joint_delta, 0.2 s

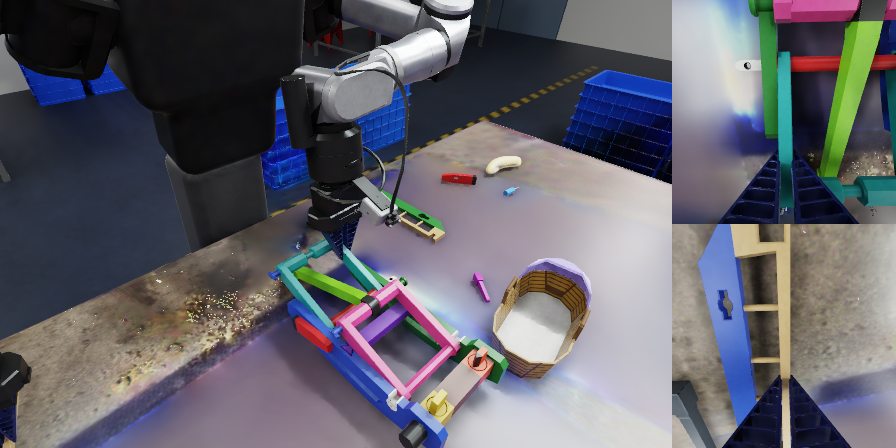R joints -66 -101 100 -101 -97 38 115, 264 -482 28, 0 0 -100, 20 98 0, 9. L joints -80 40 -77 -114 66 84 -7, 313 38 75, 19 0 -98, 4 -100 1, 12. Camera 720 -321 550, -61 51 -60, 64 77 0

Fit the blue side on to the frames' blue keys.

R461490467504431587444491 L500500500500500500500488
